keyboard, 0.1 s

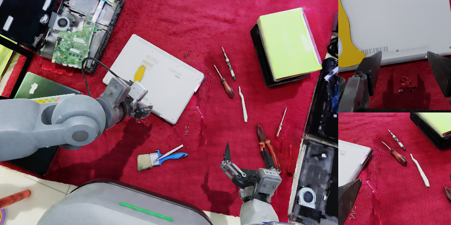R 215 524 -35, 12 58 81, 99 0 -15, 101. L -81 626 107, 32 91 28, 77 -7 -64, 54. Camera 758, 0 99 11, 100 0 0

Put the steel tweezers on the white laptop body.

L> d5 f3 s11 e2 z2
